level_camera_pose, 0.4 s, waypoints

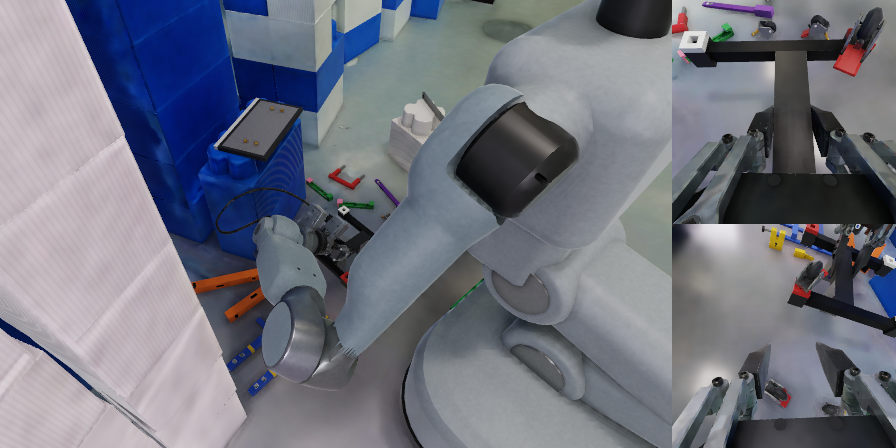R 217 865 772, -57 71 -41, -78 -29 56, 48. L 36 895 712, 53 71 47, 67 0 -75, 34. Camera 1000, 0 75 67, 100 0 0
R554716443443571459422471556048 L509724428553571547567500425034

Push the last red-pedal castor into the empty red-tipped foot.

R557719448467588466406473520050 L509724428553571547567500425000
